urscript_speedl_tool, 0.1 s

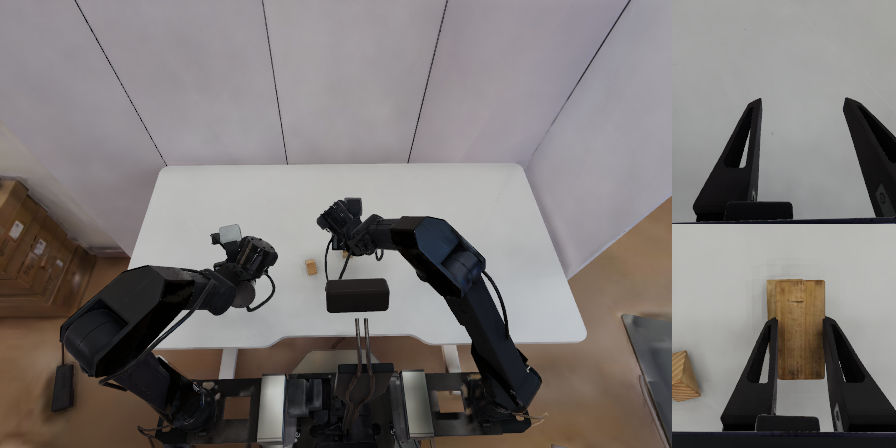R 46 848 522, -2 82 57, 100 0 2, 29. L -218 777 424, -22 65 73, 96 1 28, 53. Camera 919, 0 83 56, 100 0 0

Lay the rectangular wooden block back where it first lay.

speedl(in_tool([0.000, 0.006, -0.001, 0.00, 0.00, 0.00]), a=5) # right
rq_move(255) # right
speedl(in_tool([0.000, 0.000, 0.000, 0.00, 0.00, 0.00]), a=5) # left
rq_move(116) # left
